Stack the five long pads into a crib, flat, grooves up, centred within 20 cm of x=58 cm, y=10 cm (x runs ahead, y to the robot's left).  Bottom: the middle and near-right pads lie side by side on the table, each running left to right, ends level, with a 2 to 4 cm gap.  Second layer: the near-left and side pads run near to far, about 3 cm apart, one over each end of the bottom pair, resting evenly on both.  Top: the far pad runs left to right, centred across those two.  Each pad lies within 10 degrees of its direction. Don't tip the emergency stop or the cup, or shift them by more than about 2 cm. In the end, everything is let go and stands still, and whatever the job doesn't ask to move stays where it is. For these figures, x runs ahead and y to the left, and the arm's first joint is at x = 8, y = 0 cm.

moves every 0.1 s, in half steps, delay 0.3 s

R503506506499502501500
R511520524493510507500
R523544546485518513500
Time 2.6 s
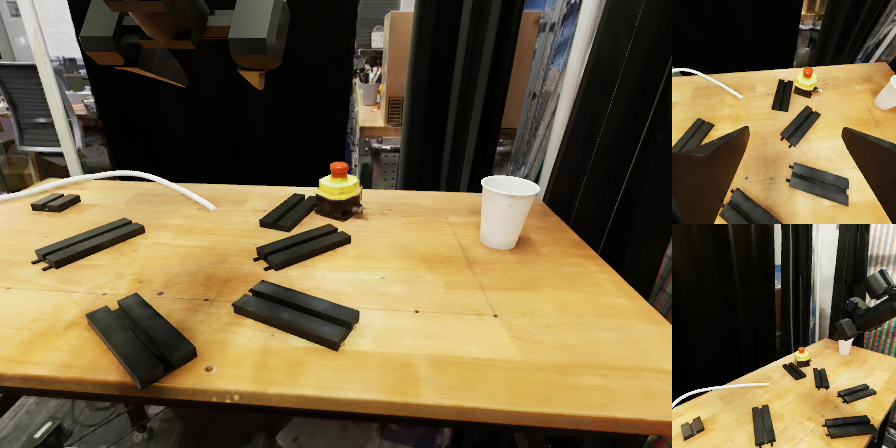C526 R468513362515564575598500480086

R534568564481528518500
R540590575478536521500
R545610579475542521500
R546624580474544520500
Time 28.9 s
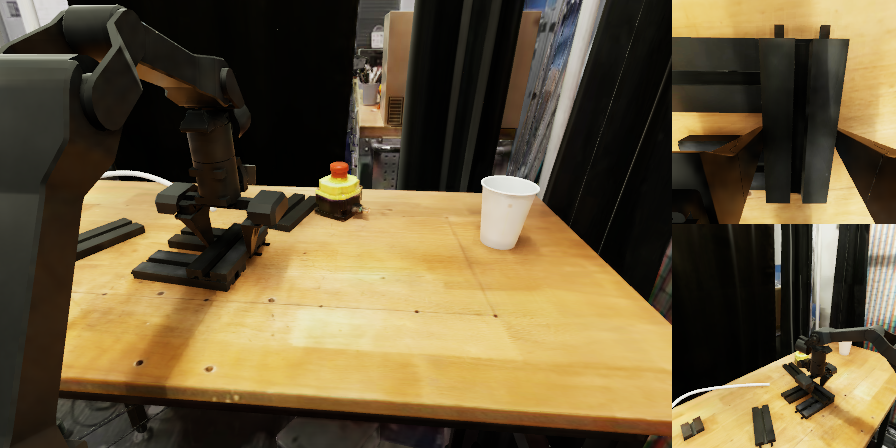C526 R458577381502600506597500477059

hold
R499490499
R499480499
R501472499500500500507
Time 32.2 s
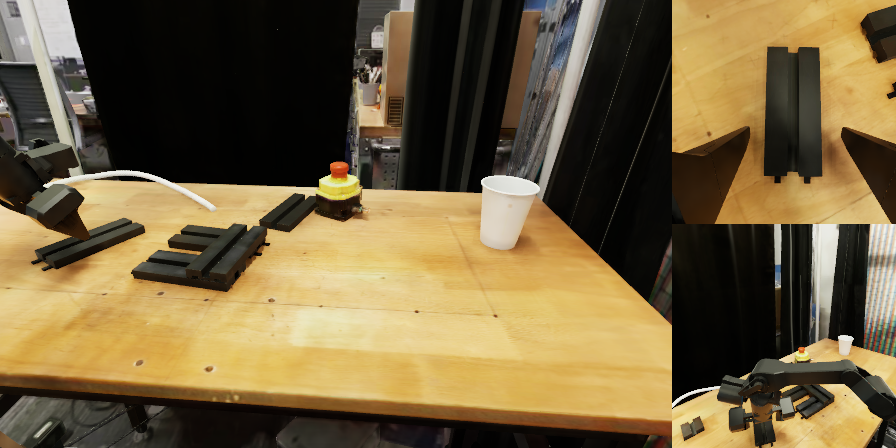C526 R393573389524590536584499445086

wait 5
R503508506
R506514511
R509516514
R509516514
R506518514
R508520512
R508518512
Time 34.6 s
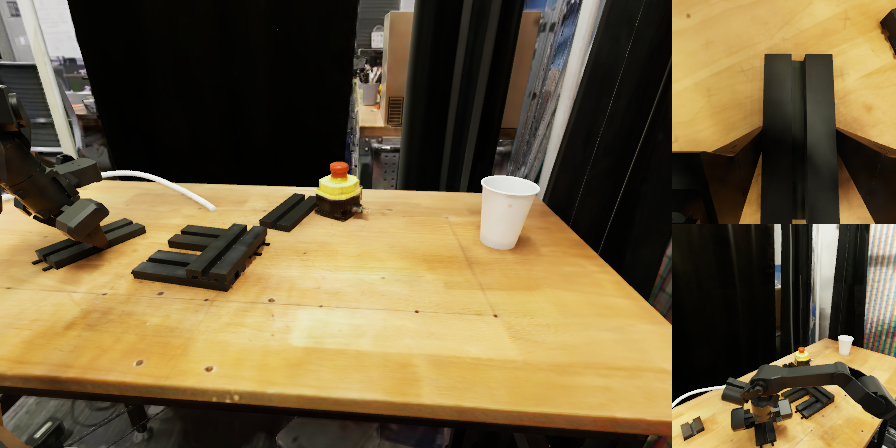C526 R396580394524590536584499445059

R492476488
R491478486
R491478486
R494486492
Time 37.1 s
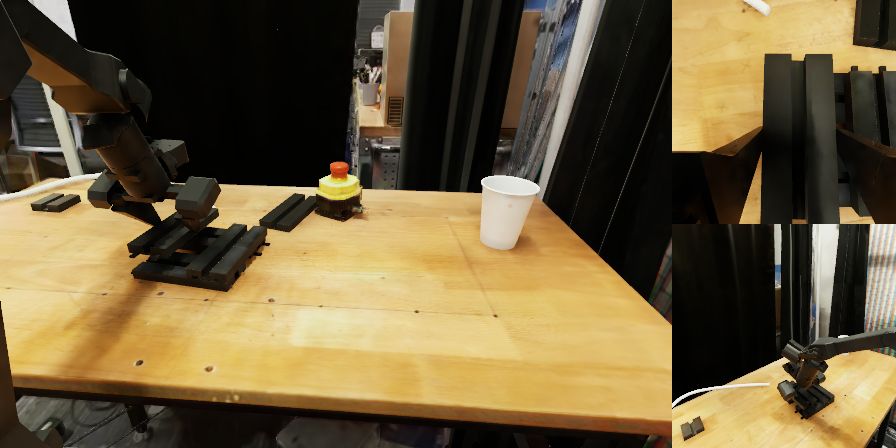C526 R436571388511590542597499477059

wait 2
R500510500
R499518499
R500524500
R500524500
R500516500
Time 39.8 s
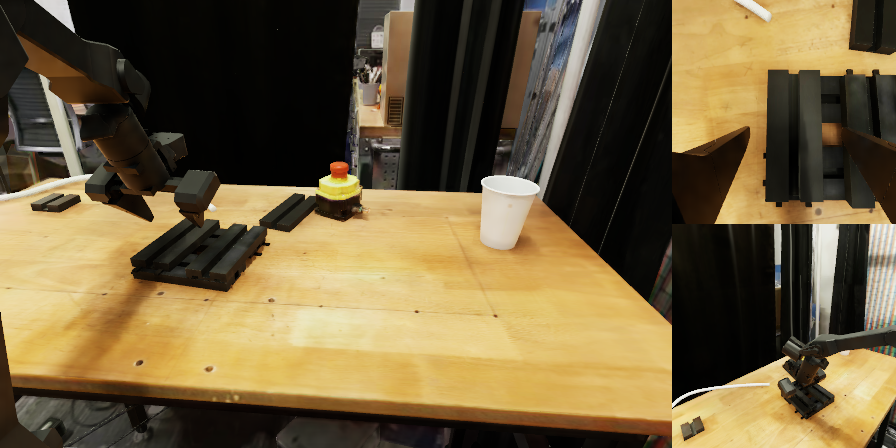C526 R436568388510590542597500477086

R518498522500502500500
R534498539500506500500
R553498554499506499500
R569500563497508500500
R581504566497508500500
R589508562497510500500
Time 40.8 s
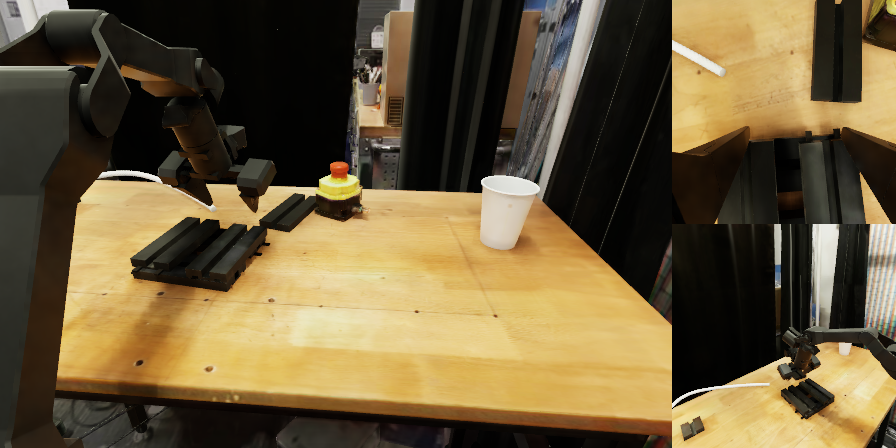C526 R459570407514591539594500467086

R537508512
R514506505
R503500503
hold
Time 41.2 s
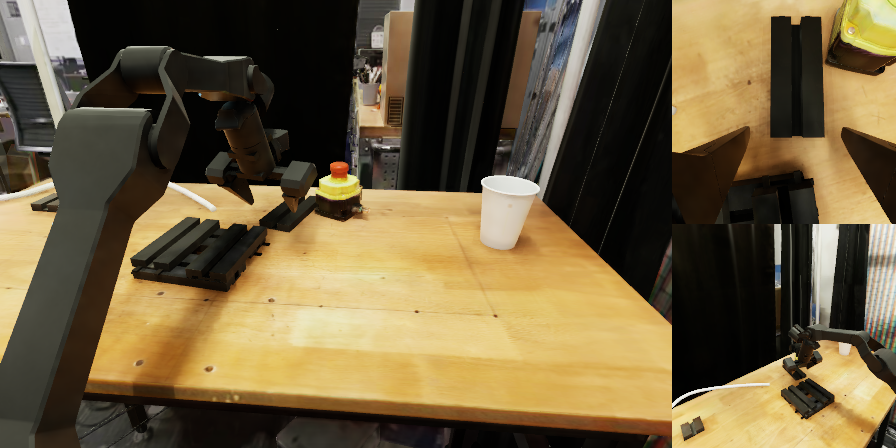C526 R473572412515592537593500463086

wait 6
R500510503
R502518507
R502524507
R502526507
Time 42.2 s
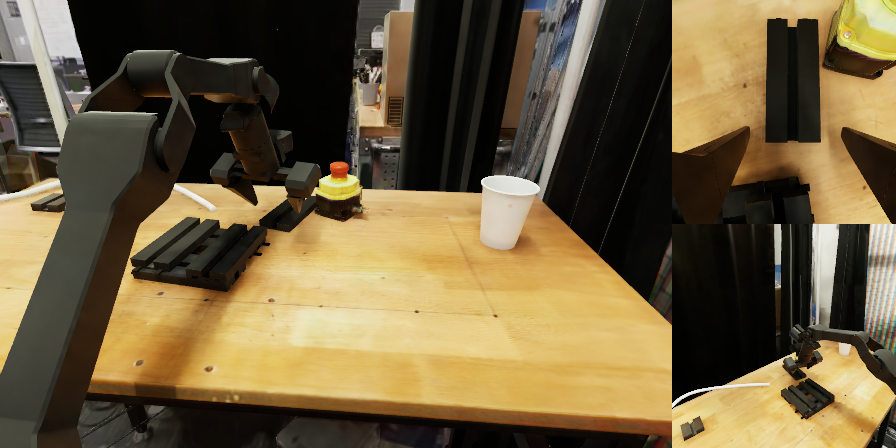C526 R473573413515591538593500464086

R502526507
R505524507
R503518506
R502512504
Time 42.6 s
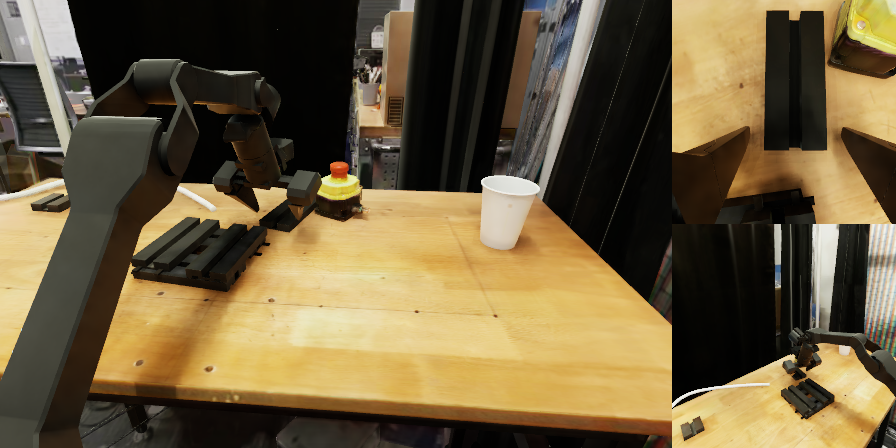C526 R473578414515591538593500464086

R501508501500500500460
R501506501500500500460
R500502500500500500460
R501500501500500500460
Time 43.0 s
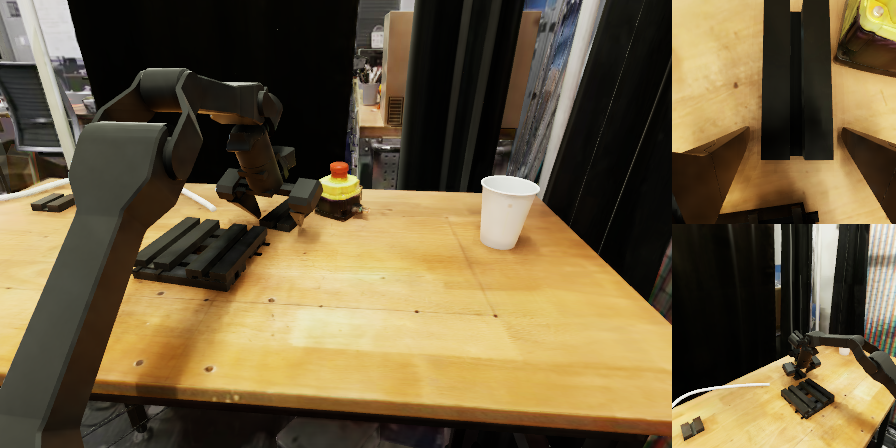C526 R473581415515591538593500464071

R500494500500500500460
R500484500500500500460
R500480497
R498474496
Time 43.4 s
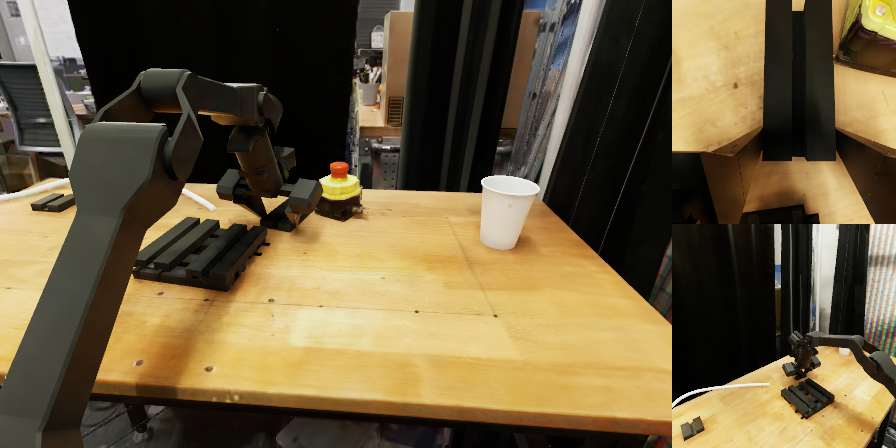C526 R473581415514592538593500464059

R498478487
R498478482
R496480480
R499480480
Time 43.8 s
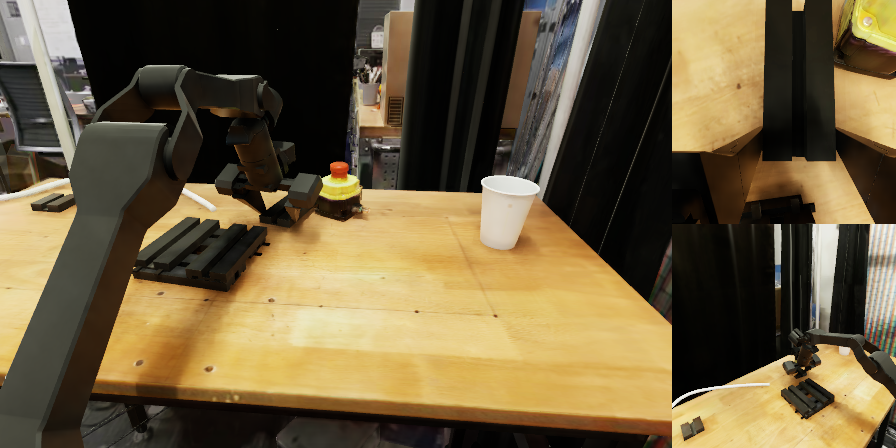C526 R473577414514592537593500464059

R496478480
R495480479
R495480479
R498480479
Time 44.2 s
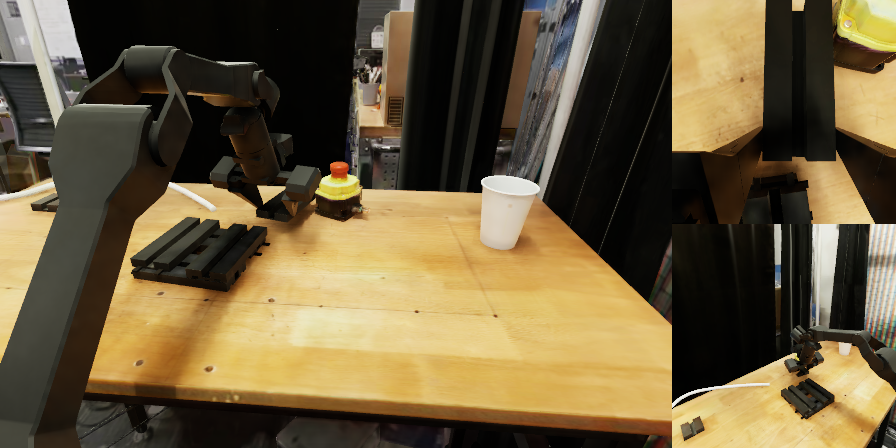C526 R473572410514592537593500464059

R498480479
R498480479
R495478479
R495478479
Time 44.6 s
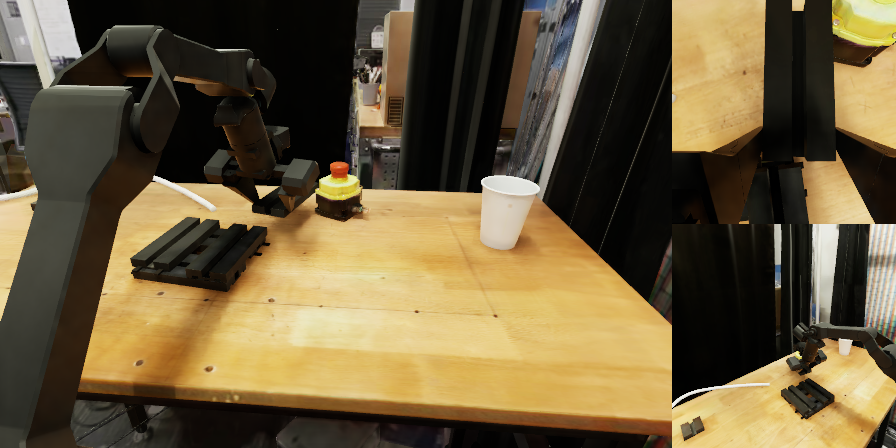C526 R472568406514592538593500464059

R496480478
R498480479
R498480479
R498482479
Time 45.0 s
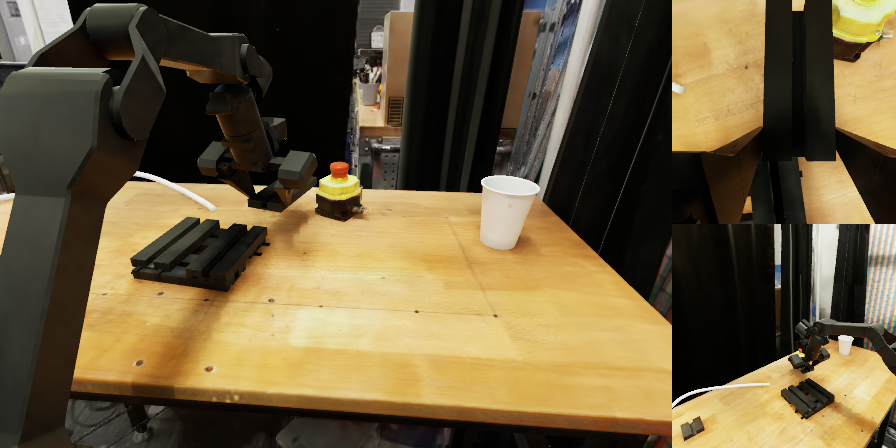C526 R471564402514592538593500464059

R498478479
R498480479
R496478478
R496480478
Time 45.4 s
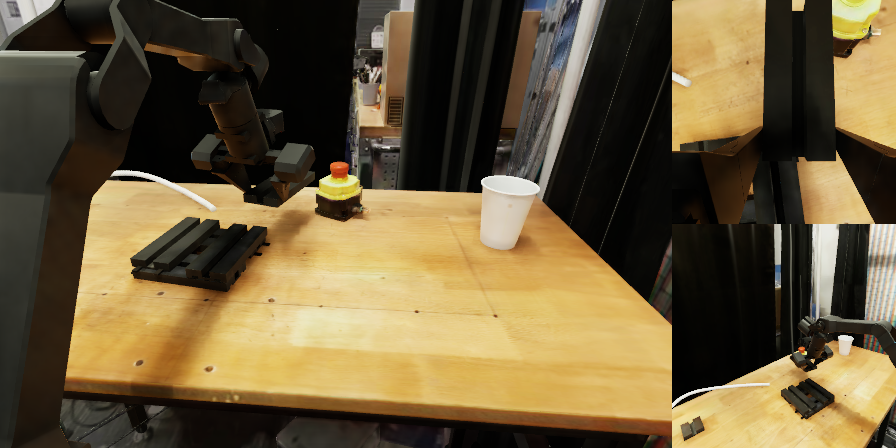C526 R471560398514592538593500464059

R498488487
R500494497
hold
hold
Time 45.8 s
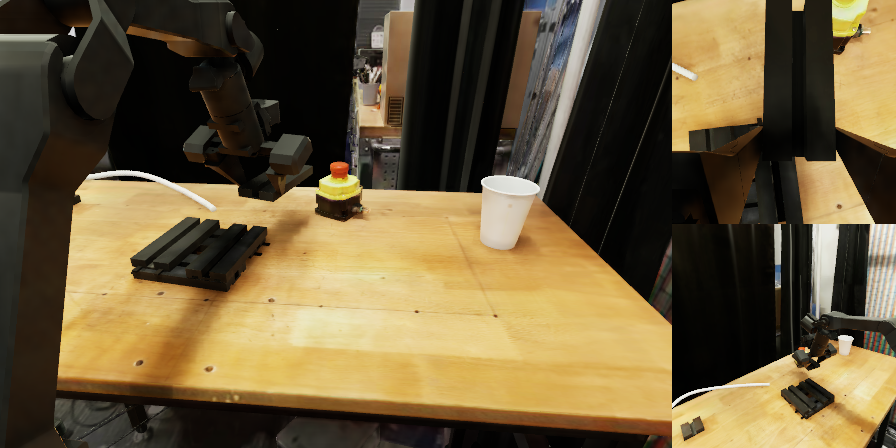C526 R470556394514592538593500464059

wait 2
R500500500499500499490
R501502499496496499490
R498504496496488499490
R497508494493480499490
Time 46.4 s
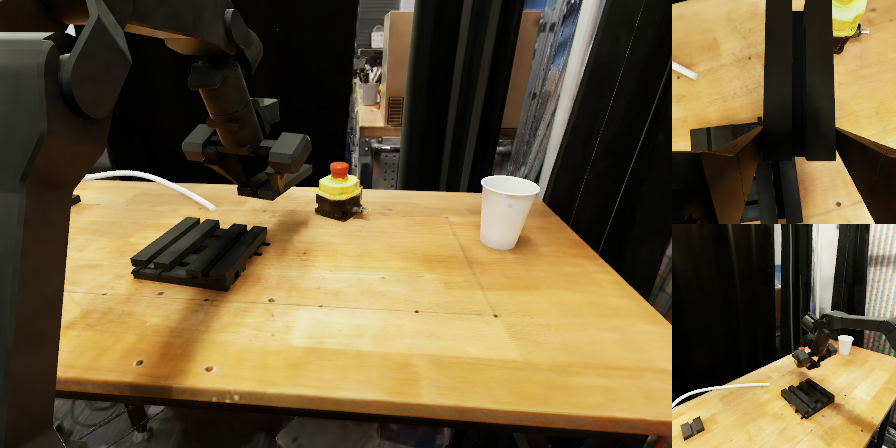C526 R470556394514592537593500464059

R497512492491474498490
R495510490490470496490
R492512490489464498490
R492512490489460498490
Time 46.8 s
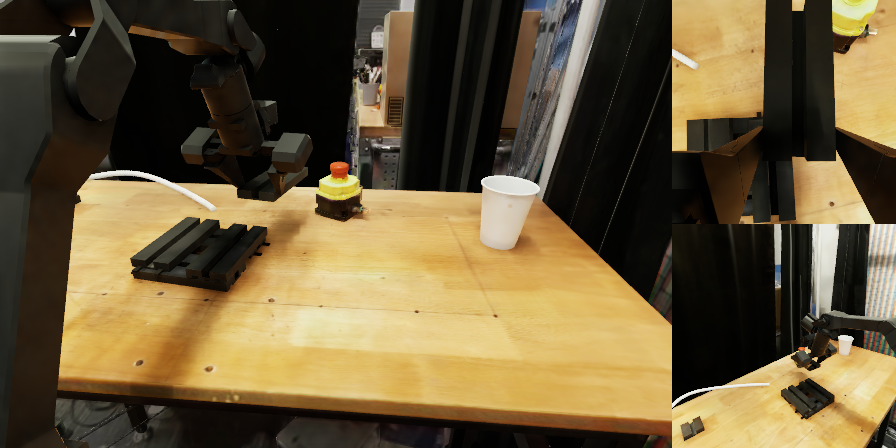C526 R470557393511593535597498475059

R492514488489456498490
R491512486489454498490
R489512485490452499490
R489510485492450500490
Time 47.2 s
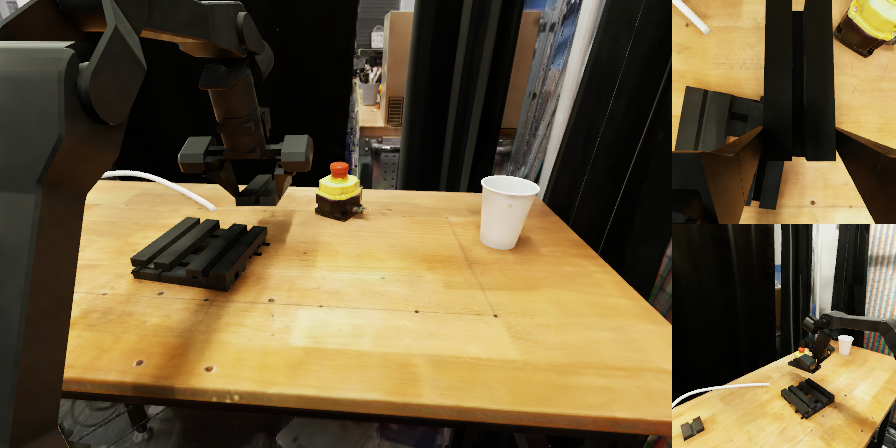C526 R469560391503595530600496502059

R489512485493446502490
R489512485494446503490
R489510485496446504490
R487508485496446504490
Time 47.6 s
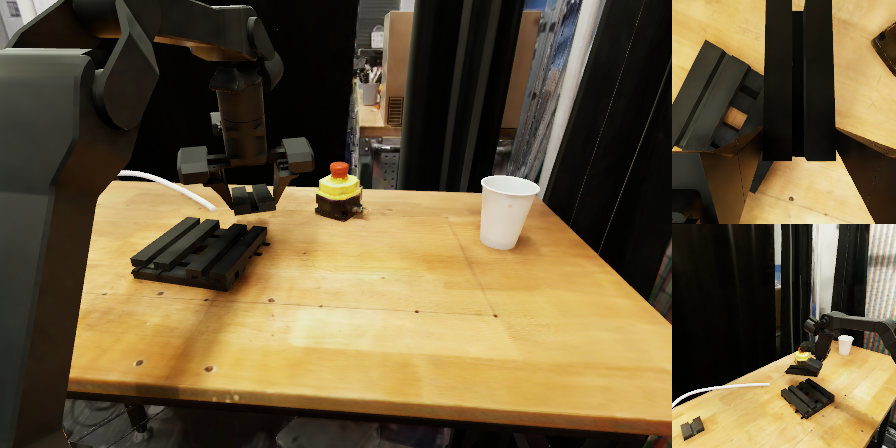C526 R466562388492597524593498536059

R487504485500448506490
R489504485502450507490
R489506485502452507490
R488502486505454507490
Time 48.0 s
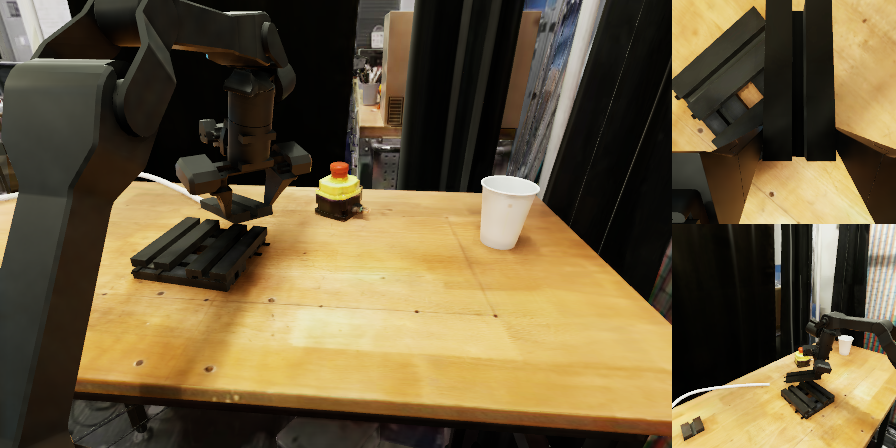C526 R464563385481597517574503568059

R488500489506456508490
R491500489506462508490
R494500489507466507490
R494500492506470505490
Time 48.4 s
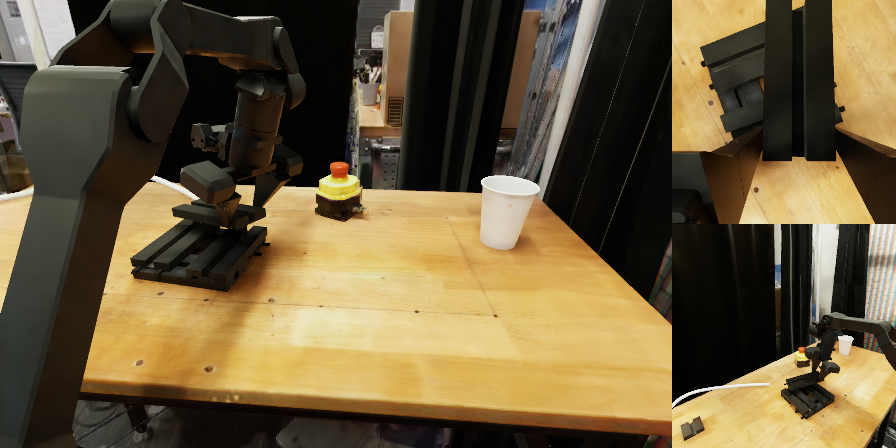C526 R462564383470594513549504587059

R493500493505474507490
R496500496506480505490
R497500494503486506490
R497500497501492501490
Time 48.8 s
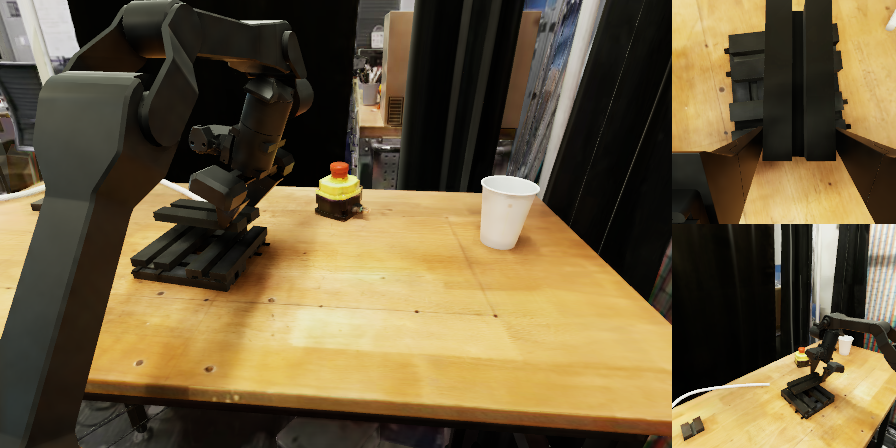C526 R461563381462592510529502596059

hold
hold
hold
hold
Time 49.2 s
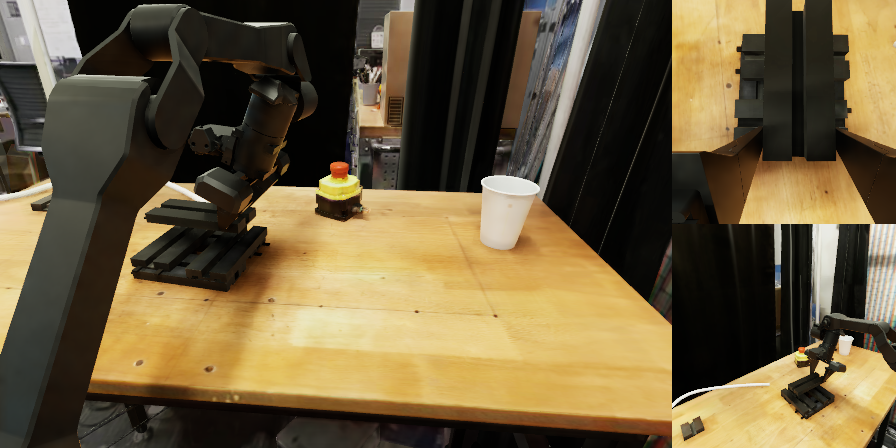C526 R460563381460591509523500597059

hold
R500510500
R503522500
R500528500
R499528501
R501526501
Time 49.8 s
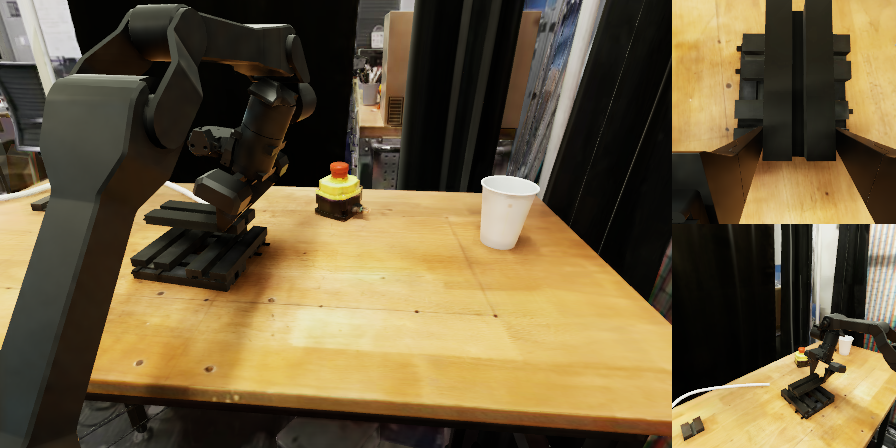C526 R460565381460591509523501597059

R503526500
R500518500
R500512500
R501508501
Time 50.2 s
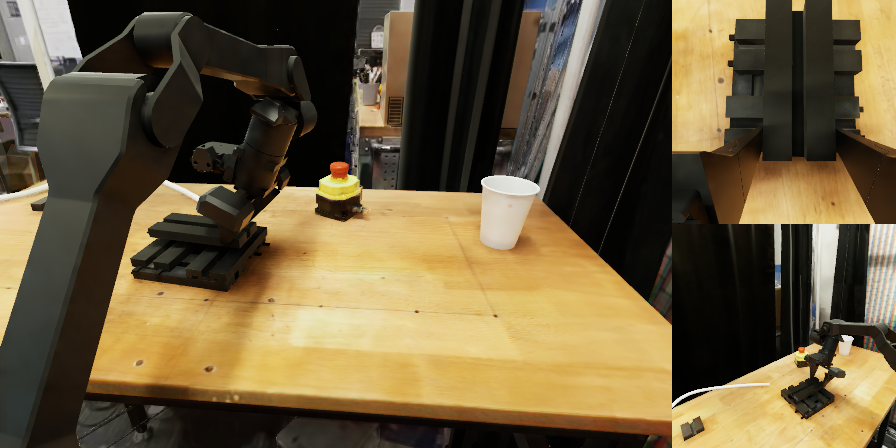C526 R460571381460591509523500597059

R499508501
R499504501
R499502499500500500519
R500500500500500500519
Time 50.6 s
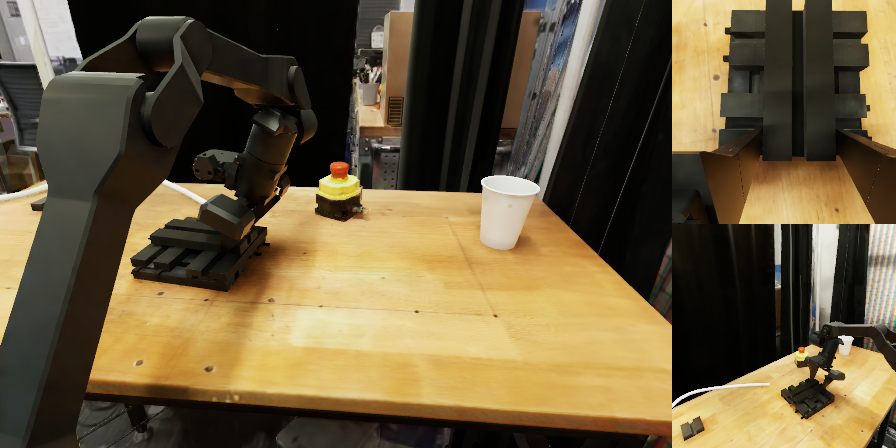C526 R460573381460591509523500597059

R500500500500500500519
hold
R499490499
R500478500
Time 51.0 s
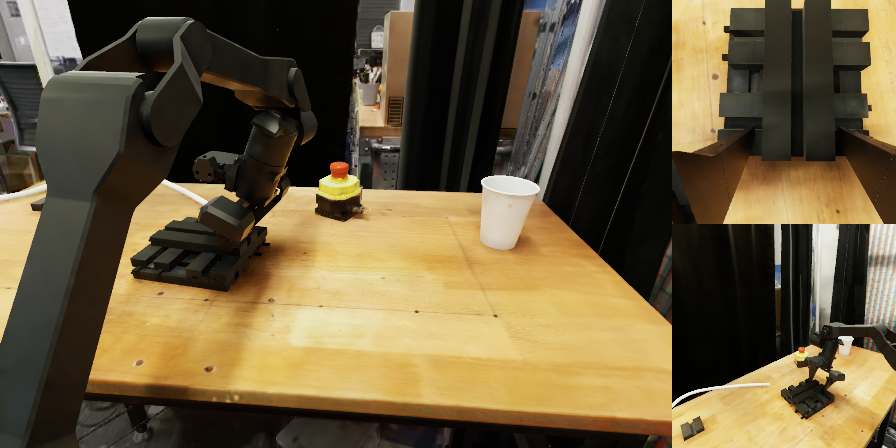C526 R460573381460591509523500597079

R501472501501500501507
R500472500500500500507
R500472500500500500505
R499472499
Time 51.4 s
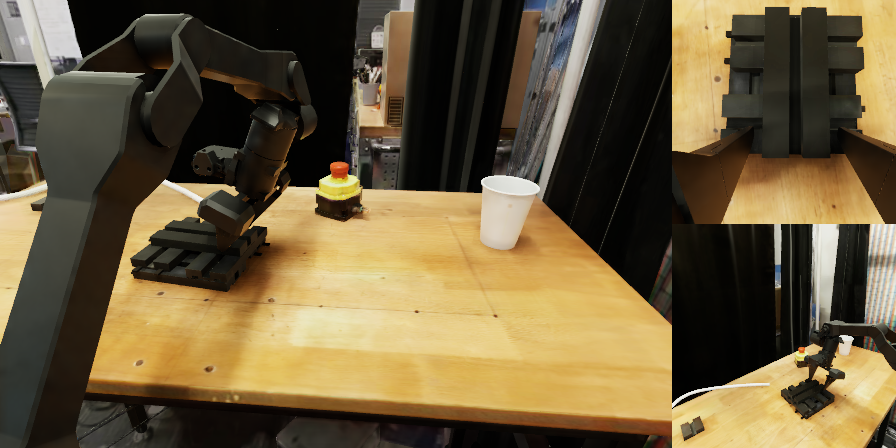C526 R460569381460591509523500597080

R500482500
R500494500
hold
hold
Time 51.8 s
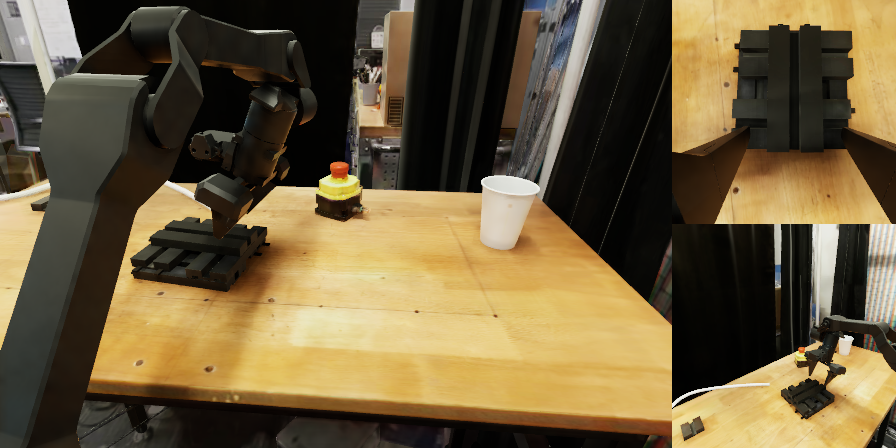C526 R460564381460591509523500597086

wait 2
R500488500506500500500
R499458499518498495500
R497422494534500490500
R497396489545500487500
R495394482545500487500
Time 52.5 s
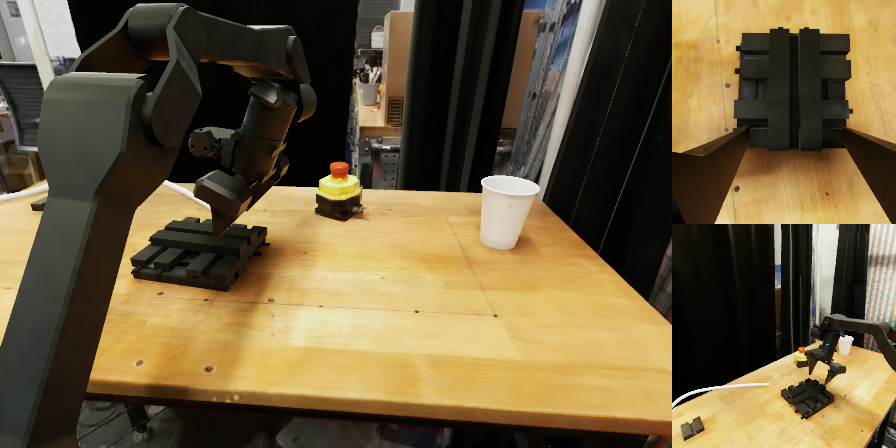C526 R460562381460591513523496597086

R493408478538500488500
R495440482527500492500
R498476493511500497500
R500496497
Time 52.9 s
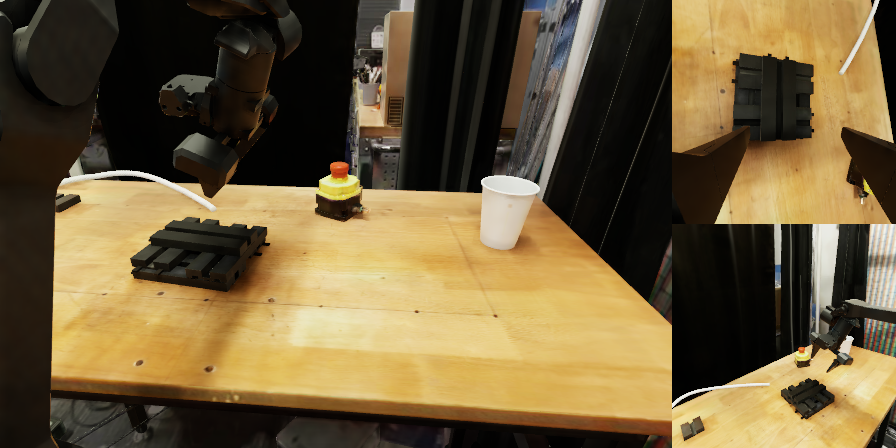C526 R460541378468586539521466592086

hold
hold
hold
hold
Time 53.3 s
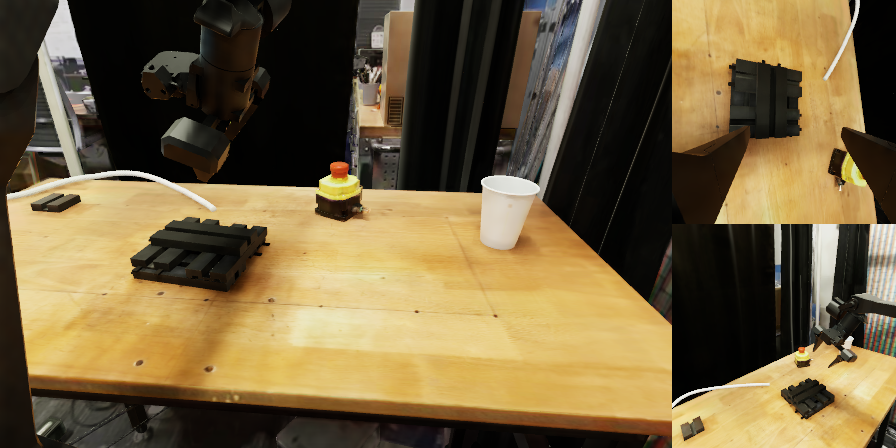C526 R459538377469585544521461590086

hold
hold
hold
hold
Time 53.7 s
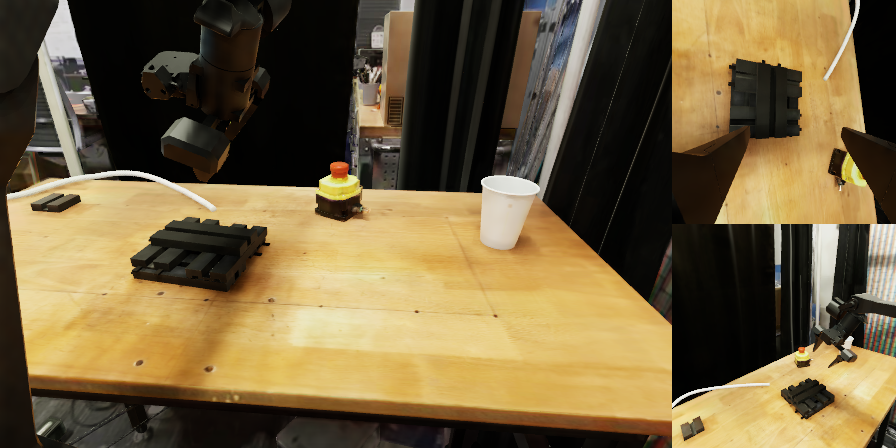C526 R459538377469585544521461590086

hold
hold
hold
hold
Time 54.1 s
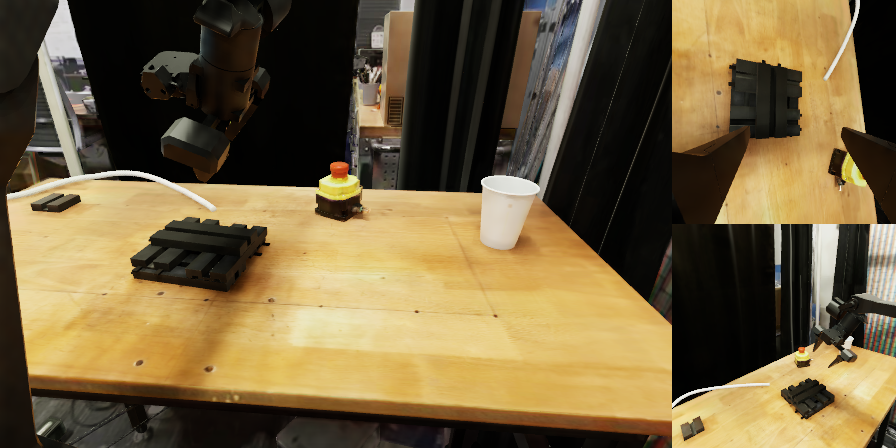C526 R459538377469585544521461590086

hold
hold
hold
hold
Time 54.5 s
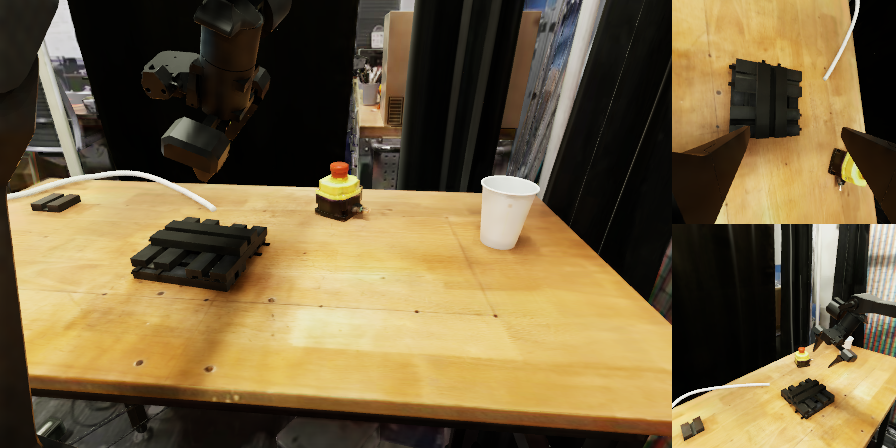C526 R459538377469585544521461590086

done
